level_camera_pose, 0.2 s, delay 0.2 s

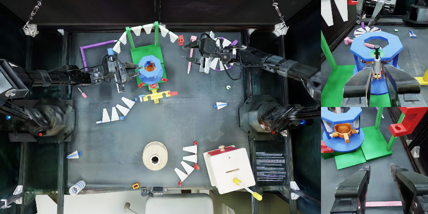R 115 730 289, -86 47 21, 14 -17 98, 31. L -64 742 219, 97 14 21, 21 0 -98, 11. Camera 857, 2 100 9, 100 -2 0
R529682322414547521514483598031 L484685305597514521521500402011

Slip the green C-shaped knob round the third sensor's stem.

R535683326421551533526479594032 L484685305597513521521500402000
